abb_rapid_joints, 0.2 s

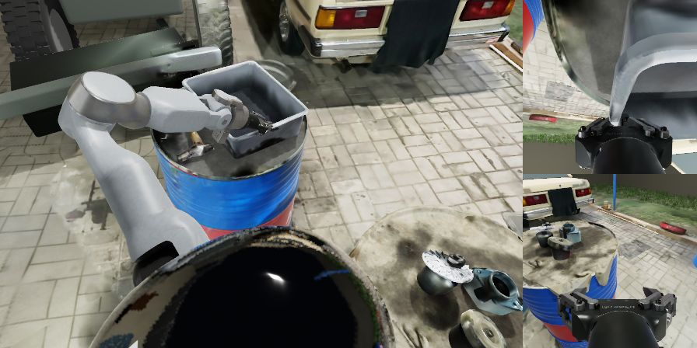R joints -143 49 112 120 55 -31 -49, 297 -474 168, 77 30 -57, 36 -93 -1, 102. L joints 58 19 18 -87 79 -3 -12, 515 661 99, 78 4 -62, -1 100 6, 6. Camera -20 -39 866, 37 54 -75, 83 -56 0
T_ROB_R: MoveAbsJ [-143.5,48.7,111.8,120.2,55.2,-30.5,-49.2], vmax, fine, tool0;
T_ROB_R: g_MoveTo 101.8;
T_ROB_L: MoveAbsJ [57.6,19.4,17.8,-86.7,78.6,-2.7,-12.2], vmax, fine, tool0;
T_ROB_L: g_MoveTo 5.6;

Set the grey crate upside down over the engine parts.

T_ROB_L: MoveAbsJ [57.6,19.3,17.9,-86.6,78.6,-2.5,-12.3], vmax, fine, tool0;
T_ROB_L: g_MoveTo 0.0;
